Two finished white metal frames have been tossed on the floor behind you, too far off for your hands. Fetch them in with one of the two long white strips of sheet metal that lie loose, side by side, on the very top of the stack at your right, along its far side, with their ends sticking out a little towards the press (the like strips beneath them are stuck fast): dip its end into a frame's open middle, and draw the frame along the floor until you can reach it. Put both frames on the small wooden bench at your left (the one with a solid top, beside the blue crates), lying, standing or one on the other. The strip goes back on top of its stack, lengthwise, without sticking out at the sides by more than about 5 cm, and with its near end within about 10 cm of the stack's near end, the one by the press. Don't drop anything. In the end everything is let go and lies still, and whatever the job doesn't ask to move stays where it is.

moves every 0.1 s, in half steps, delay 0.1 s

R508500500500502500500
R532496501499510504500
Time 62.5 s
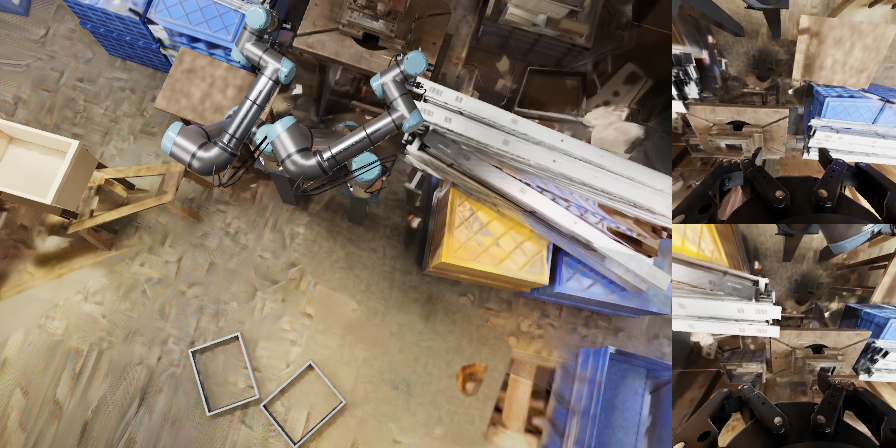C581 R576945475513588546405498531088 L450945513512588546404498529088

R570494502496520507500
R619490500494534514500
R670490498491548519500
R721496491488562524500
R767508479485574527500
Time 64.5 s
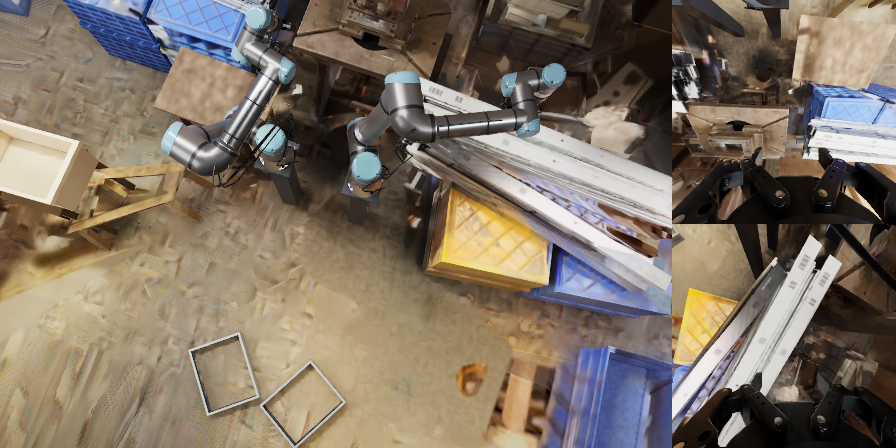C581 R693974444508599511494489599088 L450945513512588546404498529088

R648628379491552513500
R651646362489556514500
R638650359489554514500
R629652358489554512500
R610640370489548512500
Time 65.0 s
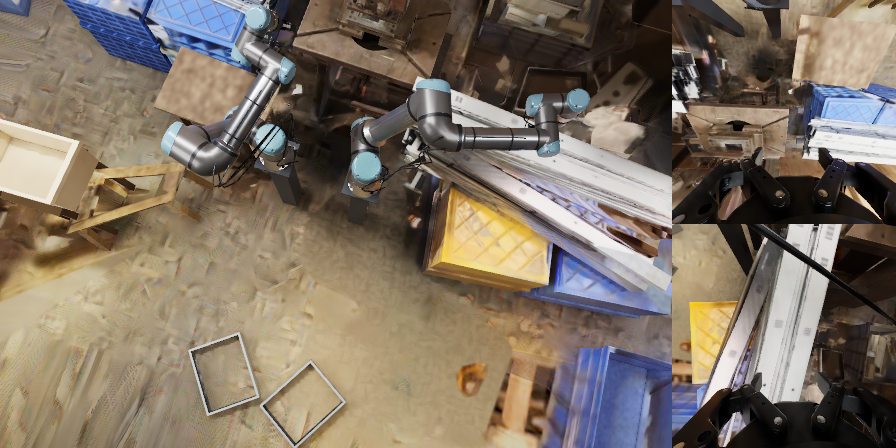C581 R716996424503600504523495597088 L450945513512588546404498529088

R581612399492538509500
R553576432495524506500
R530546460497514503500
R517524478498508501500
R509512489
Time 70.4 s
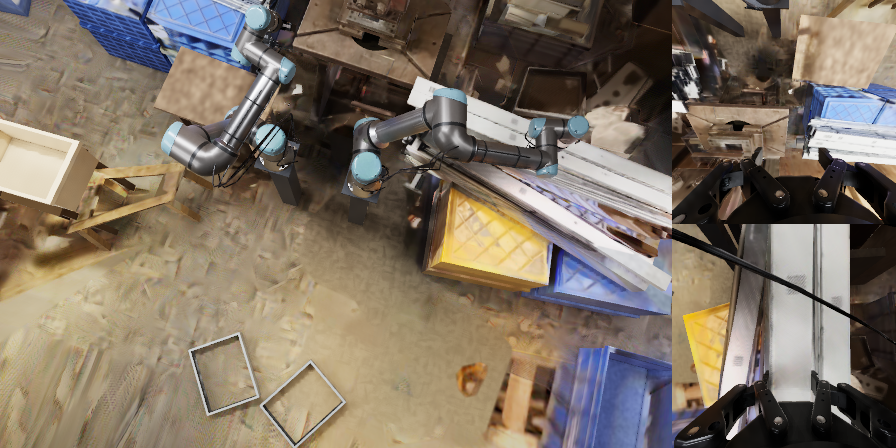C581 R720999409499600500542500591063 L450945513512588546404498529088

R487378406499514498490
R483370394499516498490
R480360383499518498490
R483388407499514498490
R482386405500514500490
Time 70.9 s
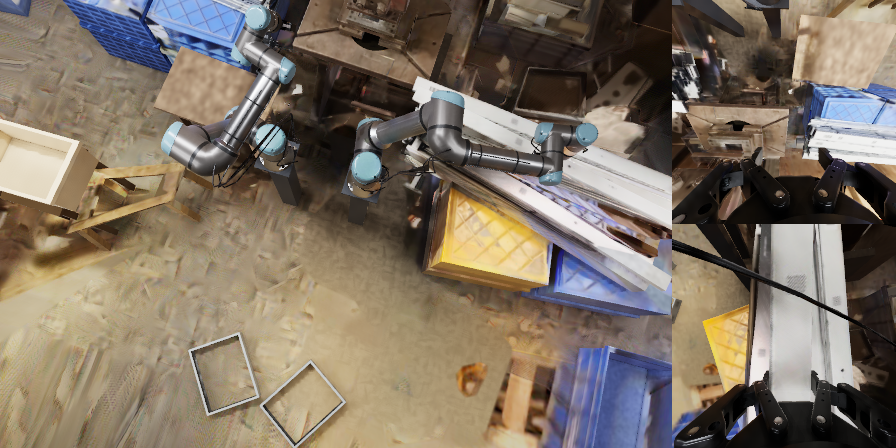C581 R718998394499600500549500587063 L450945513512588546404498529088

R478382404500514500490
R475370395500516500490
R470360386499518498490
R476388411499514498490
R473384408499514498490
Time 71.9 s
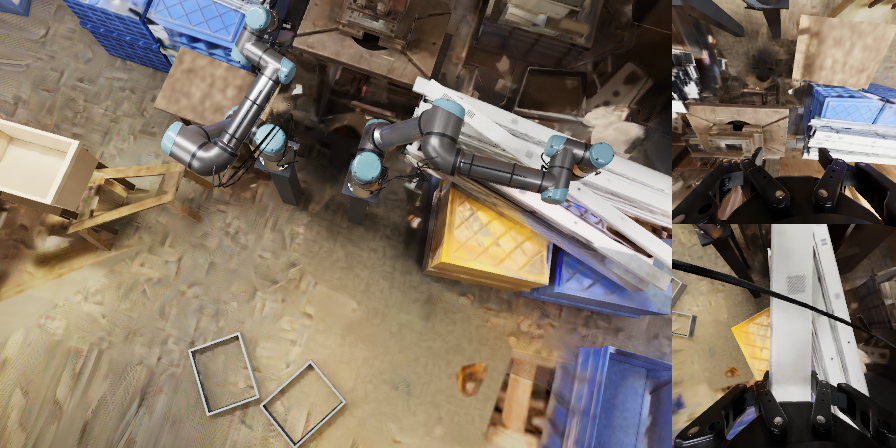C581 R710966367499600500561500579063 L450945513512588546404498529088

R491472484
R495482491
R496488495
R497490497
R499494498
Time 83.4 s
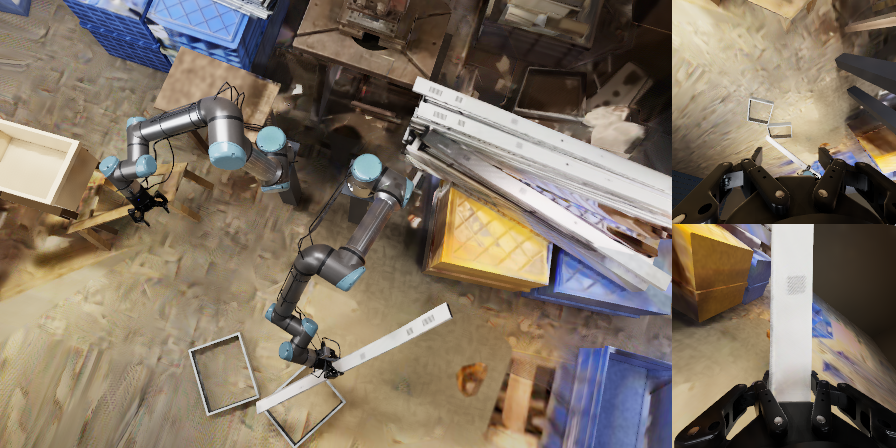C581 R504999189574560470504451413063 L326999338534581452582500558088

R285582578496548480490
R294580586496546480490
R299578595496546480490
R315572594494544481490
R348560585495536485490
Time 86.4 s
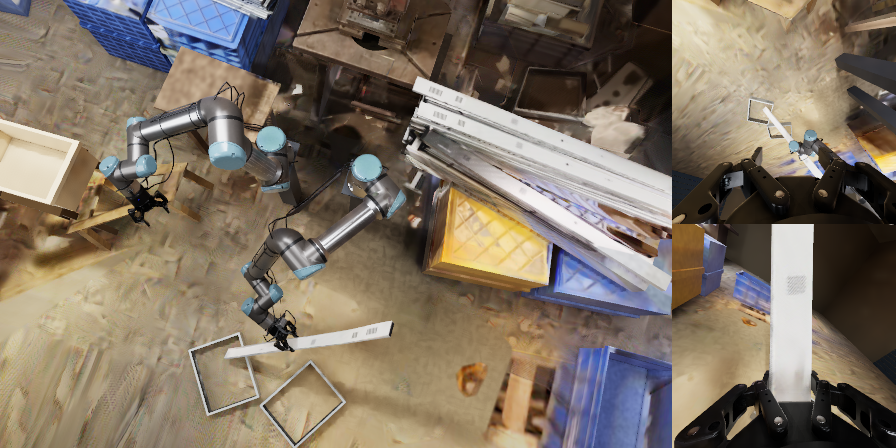C581 R457999209566547442465451420063 L326999338534581452582500558088

R500542506502500499490
R501542512504500499490
R500538515506500498490
R501528525510500497490
R503520530513500496490
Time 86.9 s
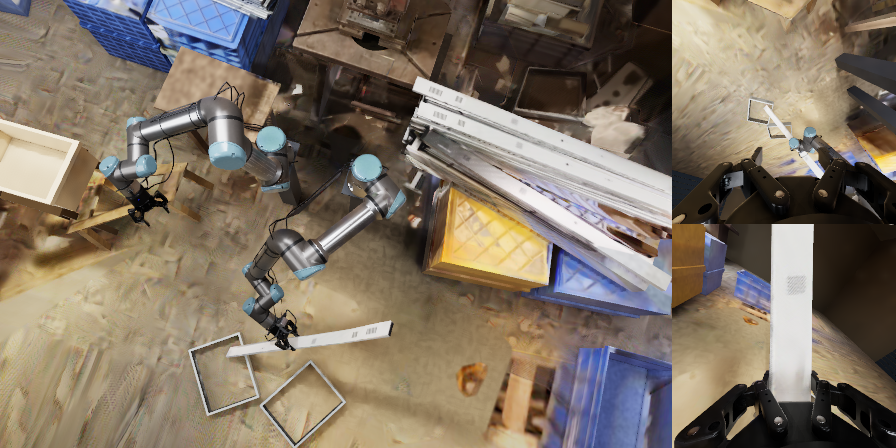C581 R458999210567547443465452420063 L326999338534581452582500558088

R504506534515500494490
R504498536515500494490
R498484536515502494490
R491478534515502494490
R486476537515502494490
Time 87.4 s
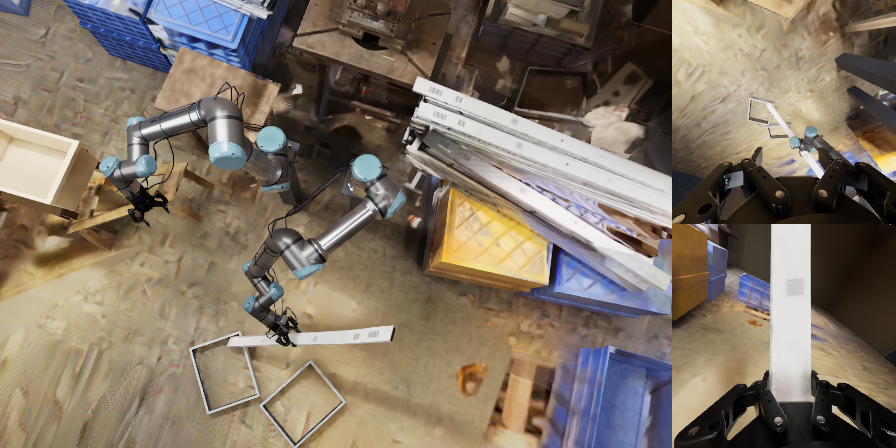C581 R459999215568549446463459416063 L326999338534581452582500558088

R480476539515500494490
R480476537515500495490
R478476538515500495490
R478476538515500495490
R478478538515500494490
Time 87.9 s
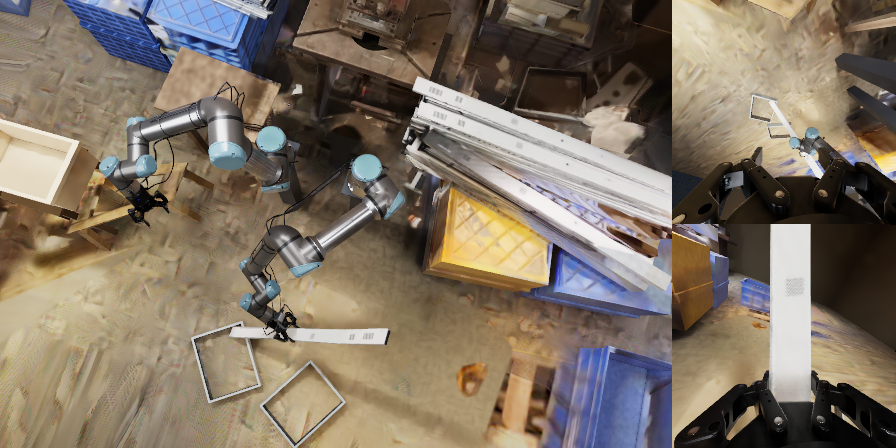C581 R456999221570551450462467414063 L326999338534581452582500558088

R476478540515500494490
R476478540517500493490
R478480538515500494490
R478482540515500494490
R479482542517500493490
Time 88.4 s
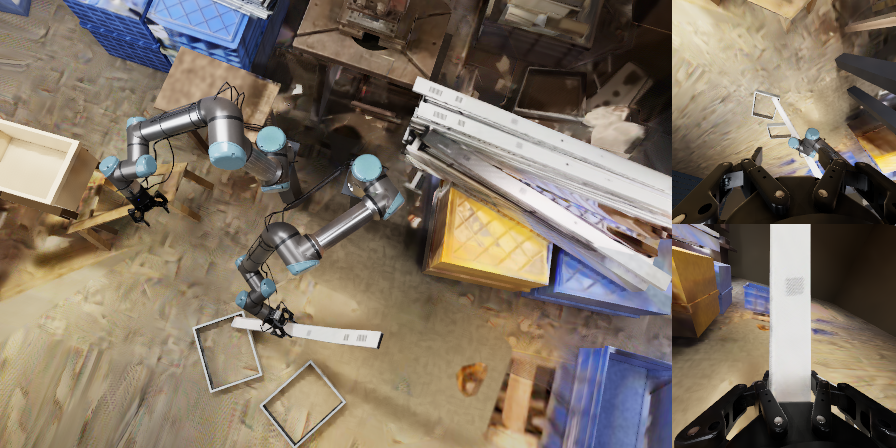C581 R454999226572553454461476411063 L326999338534581452582500558088

R480484537515500494490
R480486539517500493490
R481486541517500493490
R481488535515500495490
R480488537515500495490
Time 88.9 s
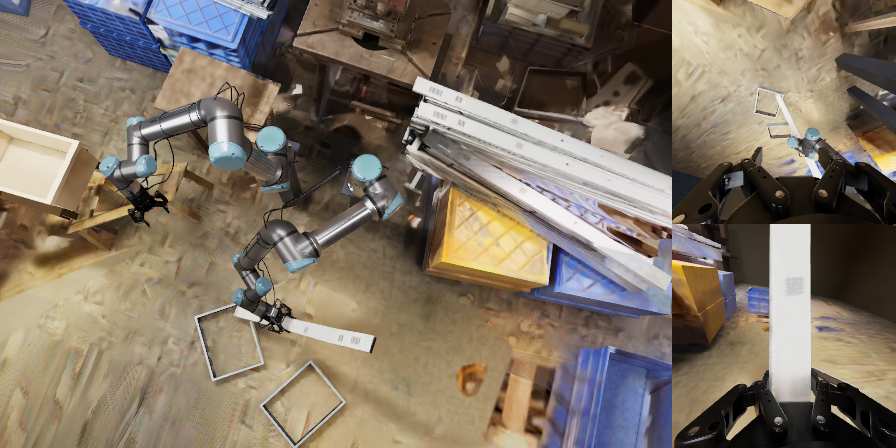C581 R452999233574553459460485409063 L326999338534581452582500558088

R478490540517500495490
R481492535515500495490
R480492537515500494490
R480494539517500493490
R482494532515500494490
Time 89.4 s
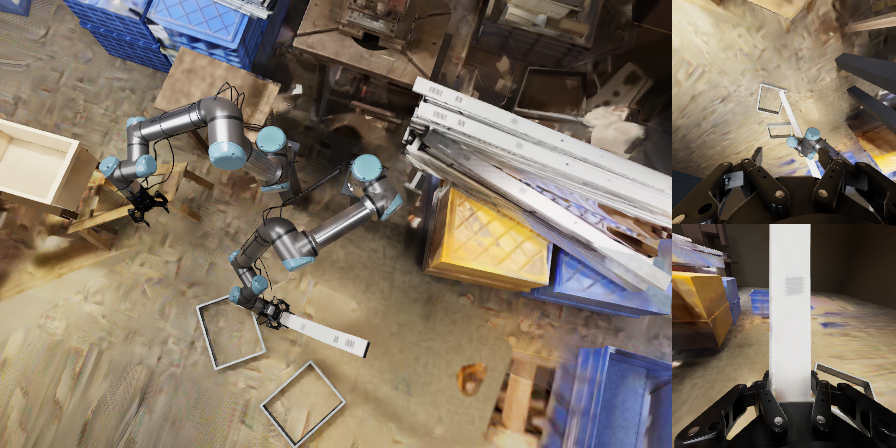C581 R450999238576554463460494409063 L326999338534581452582500558088

R482494537515500494490
R482496539517500493490
R485496534515500495490
R484496538515500494490
R485498540517500493490
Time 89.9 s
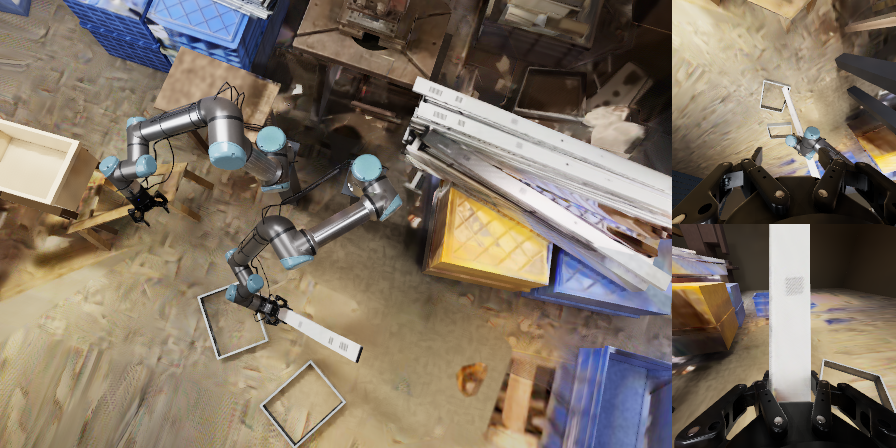C581 R448999243578554468460502408063 L326999338534581452582500558088

R485496536515500494490
R486498537515500494490
R487502541517500493490
R488504537515500494490
R489506539517502493490
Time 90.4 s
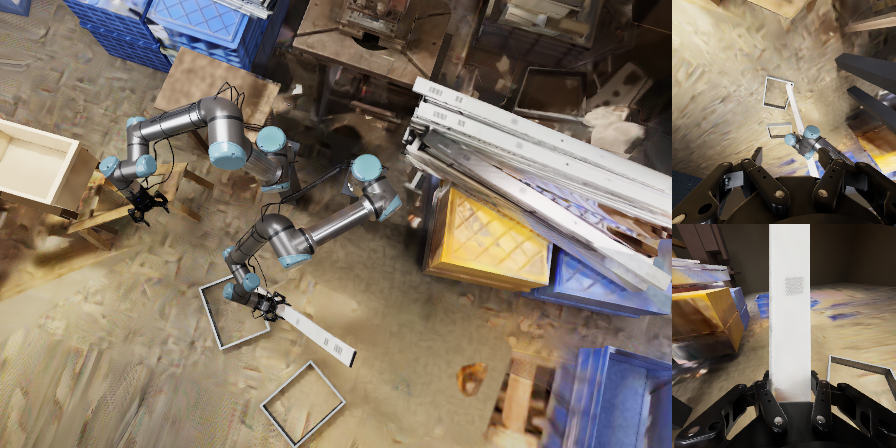C581 R446999249580554472460511409063 L326999338534581452582500558088

R487506541517502493490
R490506536515500494490
R489508539515500494490
R489510541517500493490
R490510538515500495490
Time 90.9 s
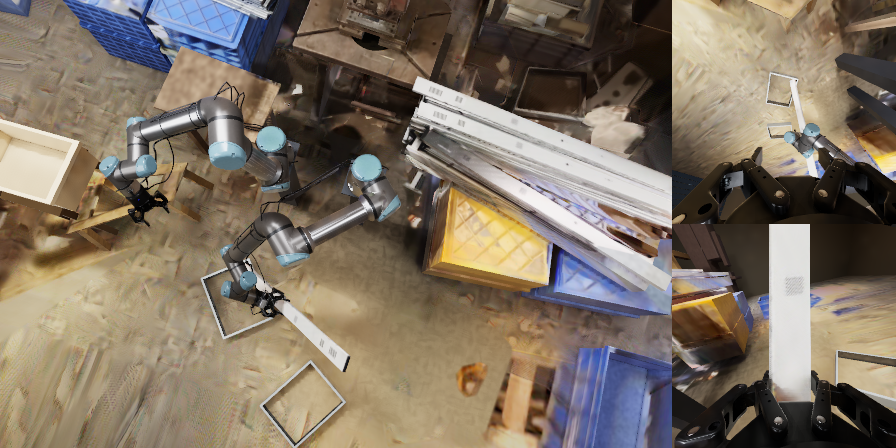C581 R445999254581553476461519410063 L326999338534581452582500558088

R491512540515500494490
R492514542517500493490
R492512536513500494490
R492514538515500494490
R492514538515500494490
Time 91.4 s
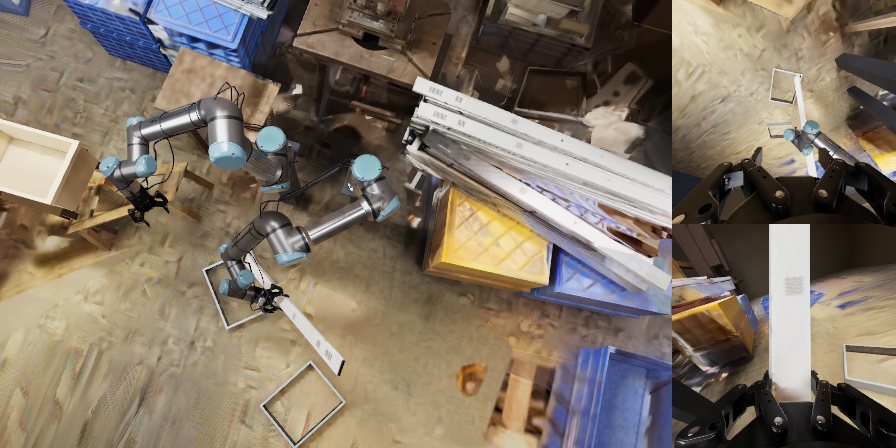C581 R444999260583552480461527412063 L326999338534581452582500558088

R493510533512500497490
R494506529510500497490
R498488515500500500490
R503470503495500504490
R507430496489500505490
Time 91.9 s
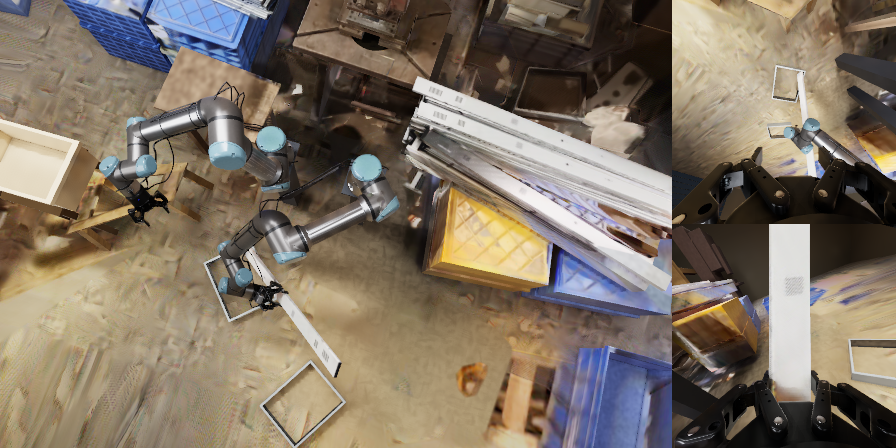C581 R444999264584551482462532413063 L326999338534581452582500558088

R507392488485500506490
R505356488487500506490
R503332491489500505490
R502316493493500504490
R501354496
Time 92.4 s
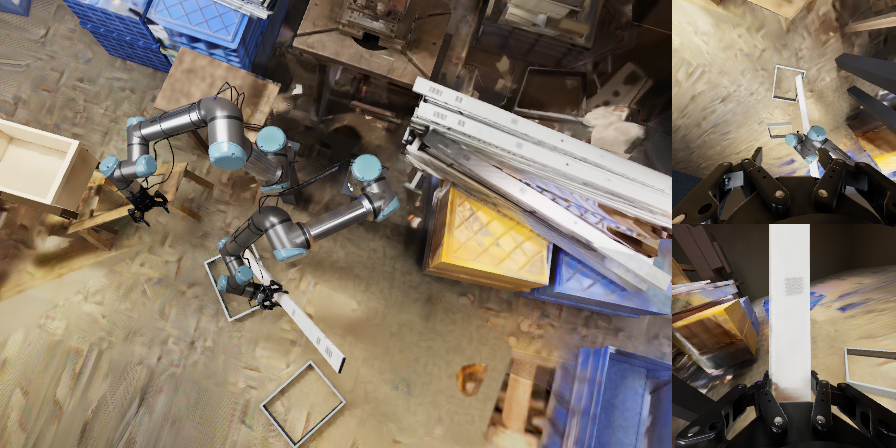C581 R444999262582552479461525412063 L326999338534581452582500558088

R501350498
R501344498
R501328498
R499360498
R499400498
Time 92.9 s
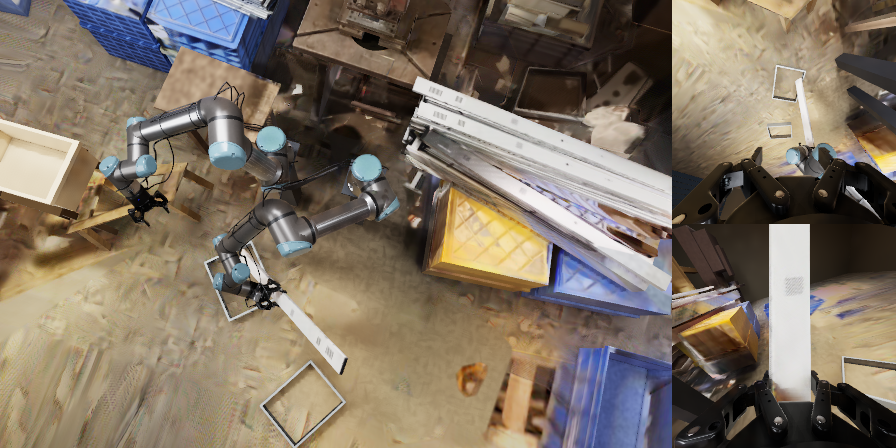C581 R444999262582553478461524411063 L326999338534581452582500558088

R500440500
R500468500
R500484500
R500492500
hold
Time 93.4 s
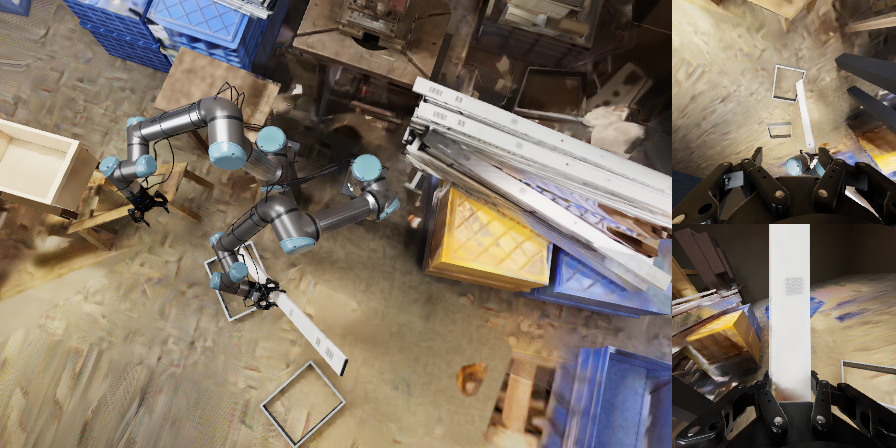C581 R444999262582553478461524411063 L326999338534581452582500558088

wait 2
R500504500
R500504500
R501508496498500501490
R503516482497500503490
R509532460496502507490
R516548433493504511490
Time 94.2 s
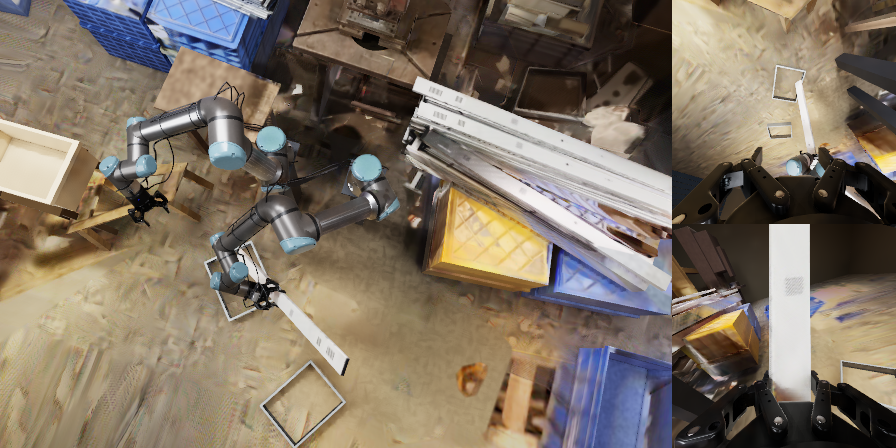C581 R445999261581554478461523411063 L326999338534581452582500558088

R524564403490506515490
R535578377487506519490
R548588352483506522490
R563592331480506523490
R581592315476506524490
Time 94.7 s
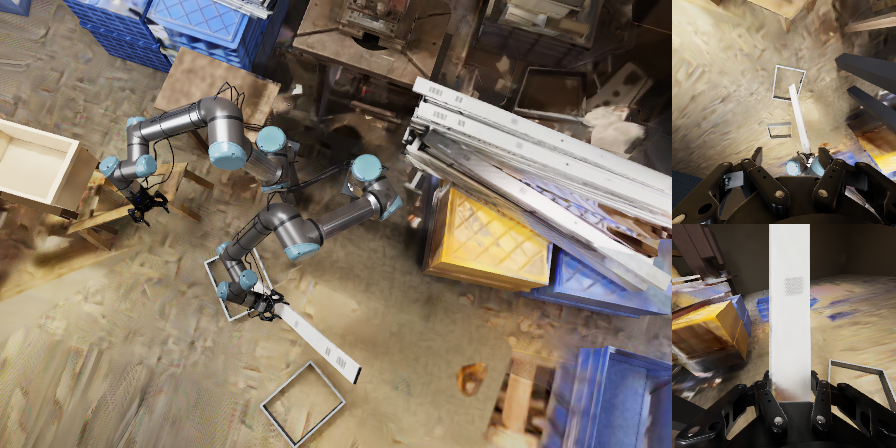C581 R449999244575559472457513411063 L326999338534581452582500558088

R598586302469506524490
R621580295464506521490
R644568295460504518490
R667556303456502515490
R636538353465500508490
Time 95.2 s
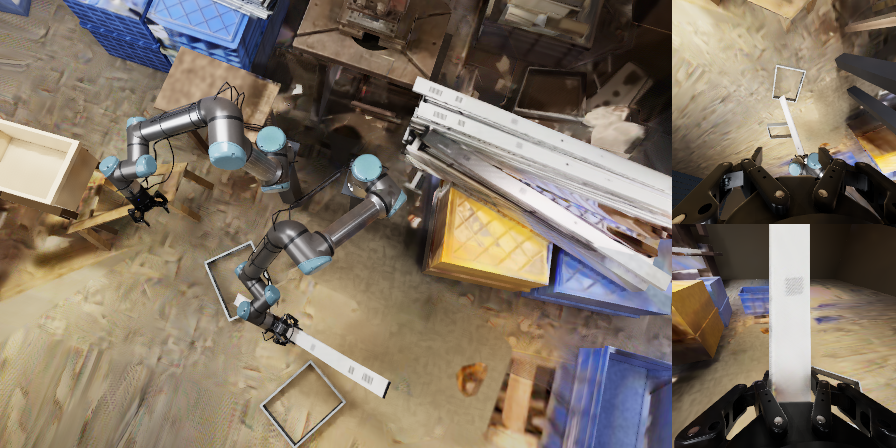C581 R465999214567562460454493412063 L326999338534581452582500558088

R651528363464498506490
R670518377461496503490
R696510381458492500490
R720502391456490498490
R734494410455486495490
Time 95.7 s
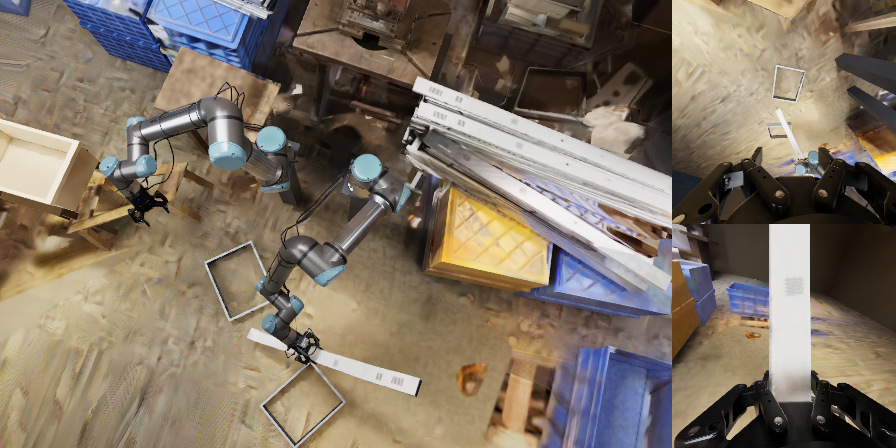C581 R491999194566555449456474414063 L326999338534581452582500558088

R736488432456484492490
R731484455458482492490
R718482475462480490490
R698482493468482491490
R672484503472482491490
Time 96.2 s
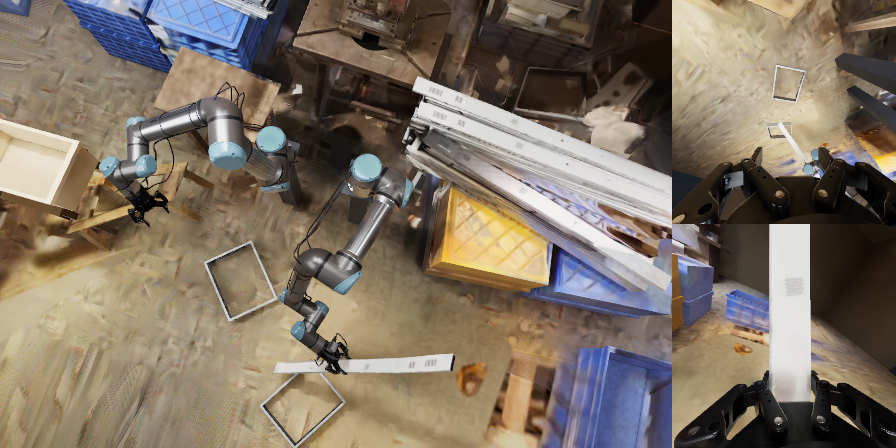C581 R525999185573541445462457418063 L326999338534581452582500558088

R639488511479486492490
R601492512484490494490
R565494508490492495490
R537496506495496497490
R518498503
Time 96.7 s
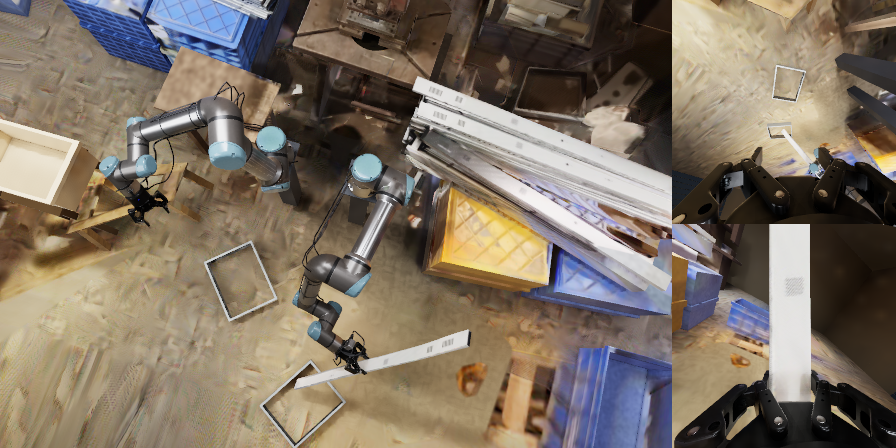C581 R542999186577533446465450420063 L326999338534581452582500558088

R509500502
R504500501
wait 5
R498512501
R496524499
R496536499
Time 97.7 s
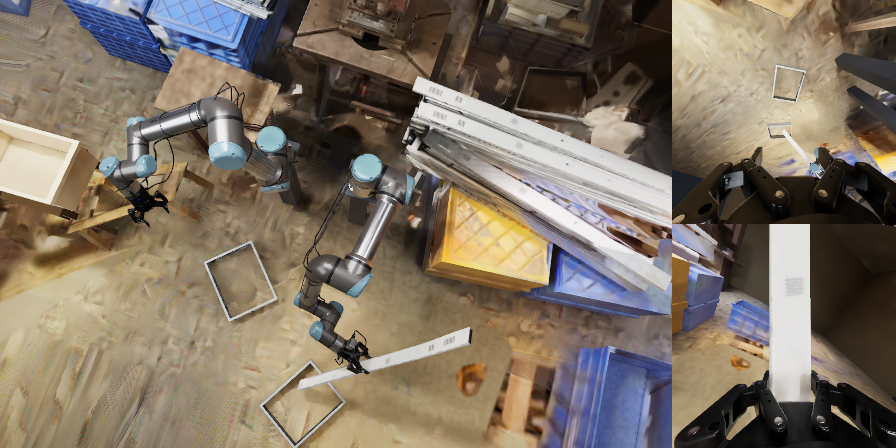C581 R543999186578533446465451420063 L326999338534581452582500558088

R493542498
R493546498
R493540498
R494540500
R494542502
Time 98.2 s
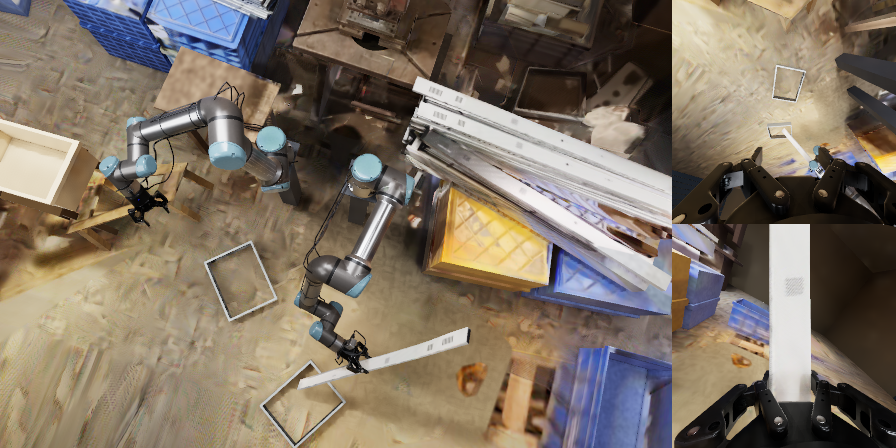C581 R543999186578533446466450420063 L326999338534581452582500558088

R494544502
R495546504
R495546504
R495544510504502499490
R495540518505502496490
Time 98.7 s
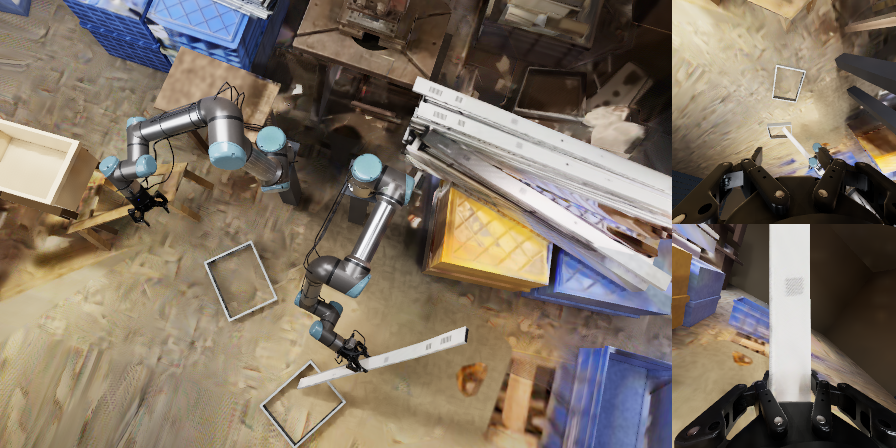C581 R542999187578533446465450420063 L326999338534581452582500558088

R494536523507502496490
R492524529509500495490
R492512538511500495490
R493506533510500497490
R493492533510500497490
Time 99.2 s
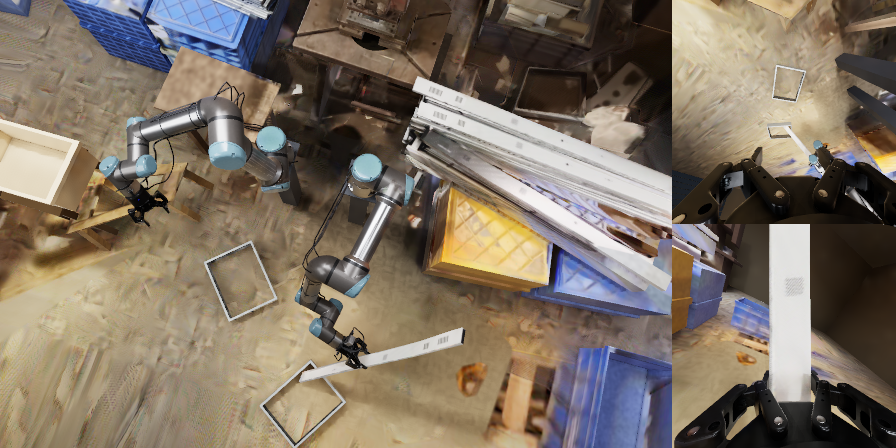C581 R542999191578533447464455418063 L326999338534581452582500558088

R493482531510500497490
R498478534511500495490
R503476537511500495490
R504480528509500495490
R507478529509500495490
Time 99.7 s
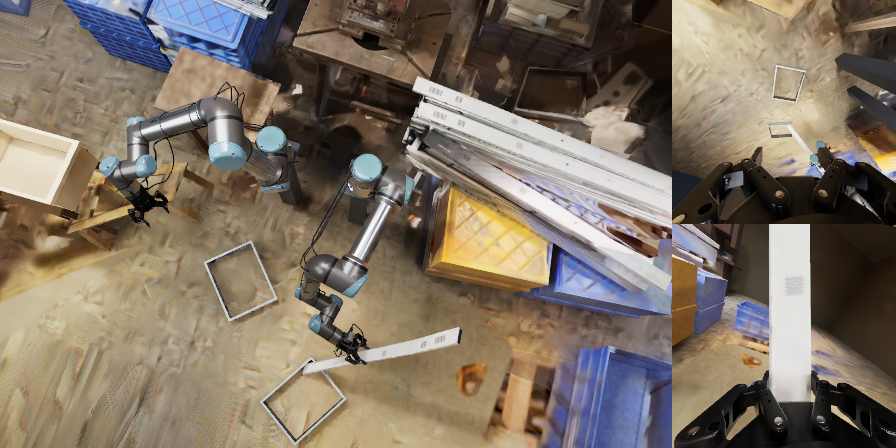C581 R542999197579534449463460416063 L326999338534581452582500558088

R509478531512500497490
R510476533512500497490
R508476535513502496490
R509476539513502496490
R509476537513502494490
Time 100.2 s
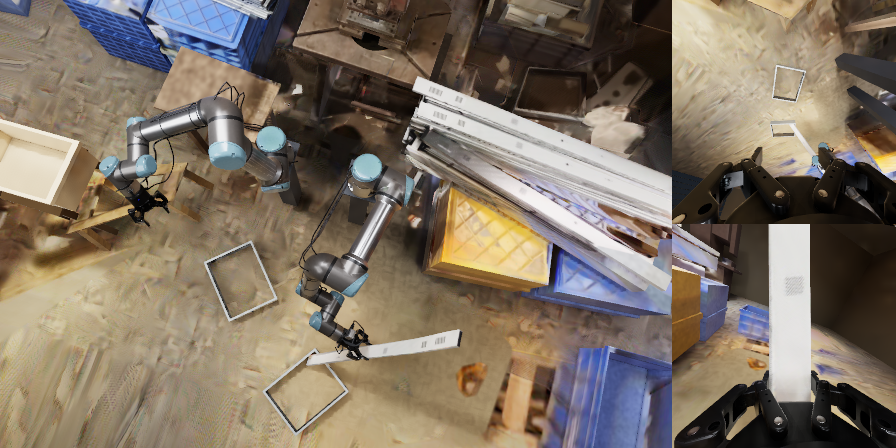C581 R544999202580535451462466414063 L326999338534581452582500558088

R508478539515500494490
R508478541515500494490
R508480539513500494490
R508480539515500494490
R506482542515500494490
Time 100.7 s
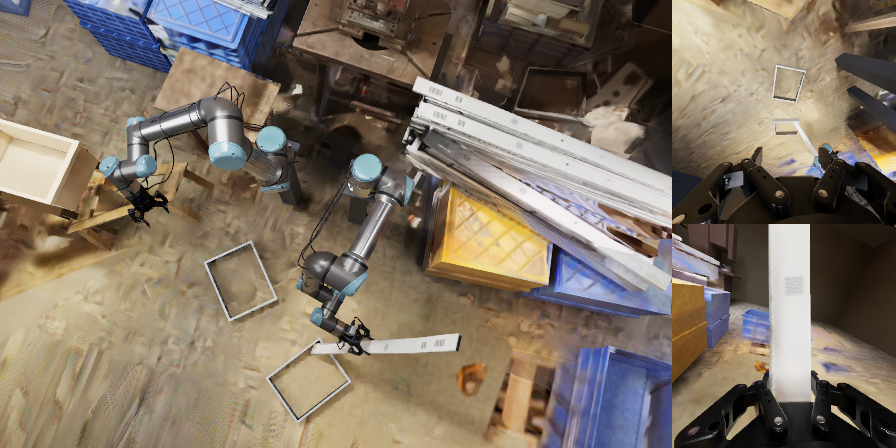C581 R546999208581536454461474412063 L326999338534581452582500558088

R505484538513500494490
R506484540515500495490
R506484542515500495490
R505486538513500496490
R504488541513500494490
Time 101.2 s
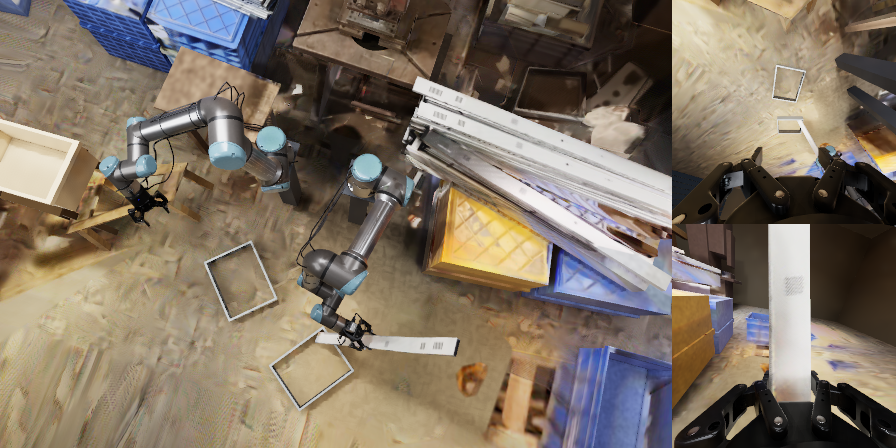C581 R547999214582537457461482410063 L326999338534581452582500558088

R504490543515500494490
R503490539513500494490
R504492541515500494490
R504492543515500494490
R503494539513500496490
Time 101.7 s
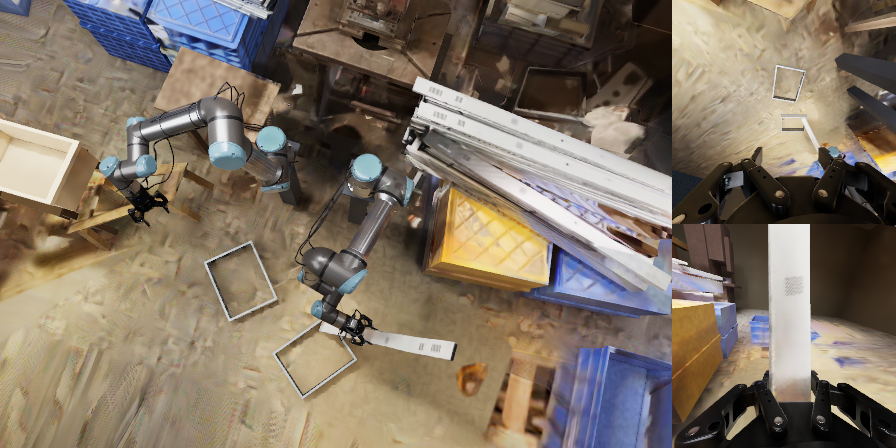C581 R548999220584537459460490409063 L326999338534581452582500558088

R504496541513500496490
R502496541515500495490
R501498537513500494490
R502496541513502494490
R502496543515502494490
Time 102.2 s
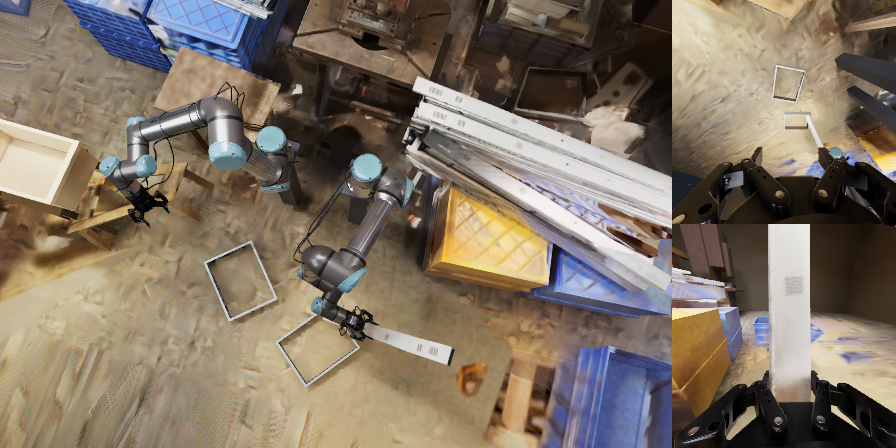C581 R549999226585537462460497408063 L326999338534581452582500558088

R501496539513500494490
R502496541513500494490
R502496541515500494490
R503496539513500496490
R502498541513500496490
